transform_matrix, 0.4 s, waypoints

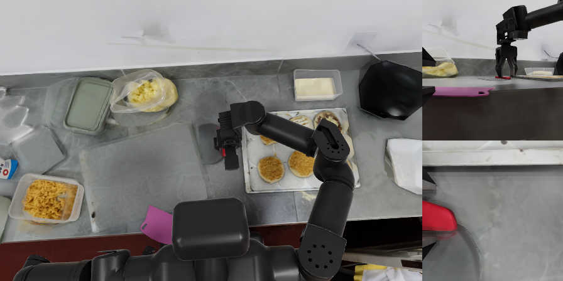R 419 -82 21, 0 -2 -100, -3 100 -2, 52. L 58 212 29, 89 -46 -1, -1 1 -100, 23. Camera 56 -6 1245, 30 -1 -95, -6 -100 -1
right matrix: -0.999 -0.035 -0.001 0.419 -0.034 0.999 -0.021 -0.082 0.002 -0.021 -1.000 0.021; gripper: 0.052
left matrix: -0.463 -0.010 0.886 0.058 -0.886 0.006 -0.463 0.212 -0.001 -1.000 -0.012 0.029; gripper: 0.023

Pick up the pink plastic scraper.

right matrix: -0.999 -0.032 -0.003 0.413 -0.031 0.999 -0.015 -0.082 0.004 -0.015 -1.000 0.083
left matrix: -0.463 -0.006 0.887 0.058 -0.887 0.006 -0.463 0.212 -0.003 -1.000 -0.008 0.029; gripper: 0.024
